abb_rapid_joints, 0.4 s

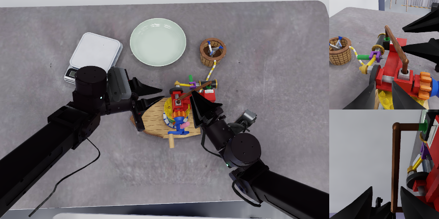R joints 35 95 30 66 4 91, 369 -64 182, 86 51 -1, -3 3 -100, 31. L joints -21 98 61 7 45 24, 381 28 175, 30 -89 -35, -95 -32 0, 18. Camera 148 13 748, 32 0 -95, 0 -100 0
T_ROB_R: MoveAbsJ [35.1,94.7,29.8,65.7,4.0,91.3], vmax, fine, tool0;
T_ROB_R: g_MoveTo 31.4;
T_ROB_L: MoveAbsJ [-21.3,97.8,61.3,7.2,45.2,23.9], vmax, fine, tool0;
T_ROB_L: g_MoveTo 17.6;

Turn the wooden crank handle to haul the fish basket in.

T_ROB_R: MoveAbsJ [40.4,65.1,28.2,23.1,1.5,75.8], vmax, fine, tool0;
T_ROB_R: g_MoveTo 32.3;
T_ROB_L: MoveAbsJ [-17.5,112.3,73.0,4.0,44.9,28.7], vmax, fine, tool0;
T_ROB_L: g_MoveTo 18.2;
